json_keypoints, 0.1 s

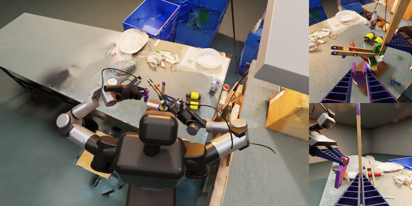R 409 -46 292, 61 75 24, 78 -63 -2, 6. L 427 73 303, 51 -70 -50, -81 -59 1, 28. Camera -172 -22 1221, 49 3 -87, 8 -100 1
{"right": {"points": [336.0, -136.1, 262.6, 399.5, -37.8, 292.2, 419.5, -54.0, 291.7]}, "left": {"points": [365.6, 156.7, 363.1, 407.4, 58.7, 302.9, 445.8, 86.9, 302.6]}}

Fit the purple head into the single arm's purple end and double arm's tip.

{"right": {"points": [338.0, -137.2, 262.7, 403.5, -40.5, 292.0, 419.0, -53.1, 291.9]}, "left": {"points": [366.6, 156.9, 363.6, 419.7, 67.2, 303.4, 435.8, 79.0, 303.2]}}
